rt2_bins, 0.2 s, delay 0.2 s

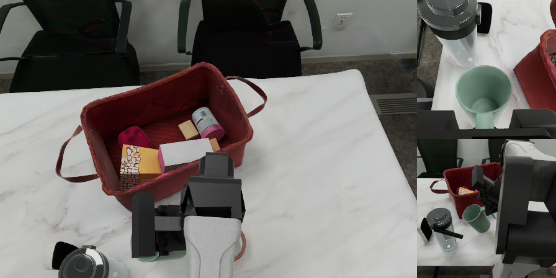R 256 47 159, -1 58 -81, 99 10 5, 18. Camera 148 -12 765, 47 1 -88, 0 -100 -1

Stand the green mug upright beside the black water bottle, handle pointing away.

0 129 129 116 131 130 135 255
